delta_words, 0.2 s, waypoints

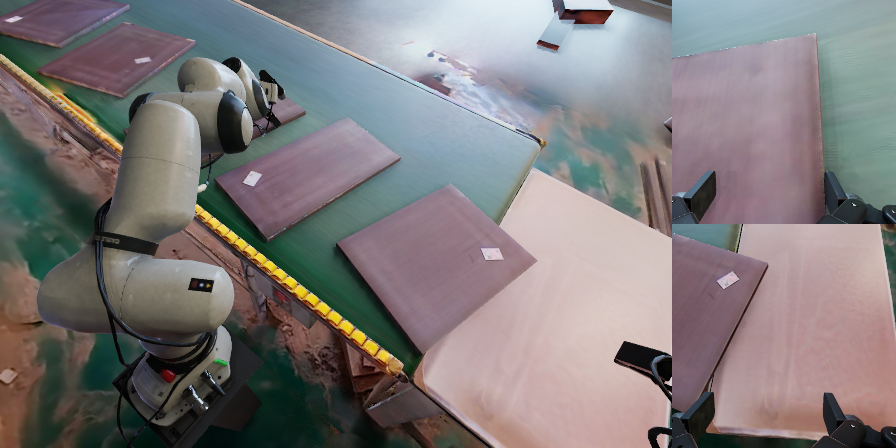R 493 426 78, 29 87 39, 81 -1 -58, 89. L -183 766 1061, 21 83 52, 70 24 -68, 89. Camera 788, 8 81 59, 99 -10 0

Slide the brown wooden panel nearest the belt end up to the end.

L left 58 down 1 away 5 ccw 3 tipleft 1
